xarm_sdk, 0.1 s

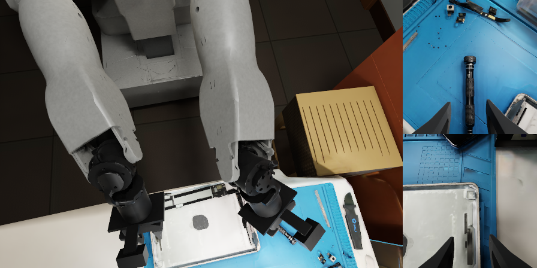R 746 -59 56, 61 4 -79, 1 -100 -5, 35. L 769 213 53, 49 36 -80, 59 -81 0, 35. Base. Camera 710 57 591, -30 6 -95, 19 98 0
right.set_servo_cartesian([746.4, -58.9, 56.5, -176.6, -37.6, -1.5])
right.set_gripper_position(332)
left.set_servo_cartesian([769.1, 212.9, 52.6, 180.0, -37.2, 36.1])
left.set_gripper_position(330)
base.move(0.0, 0.0, 0.0)

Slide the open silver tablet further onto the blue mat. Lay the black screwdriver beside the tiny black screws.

right.set_servo_cartesian([747.1, -60.0, 56.8, -176.7, -37.6, -1.4])
right.set_gripper_position(333)
left.set_servo_cartesian([769.9, 213.8, 53.7, 180.0, -37.3, 36.2])
left.set_gripper_position(337)
base.move(-0.2, 0.1, 0.0)
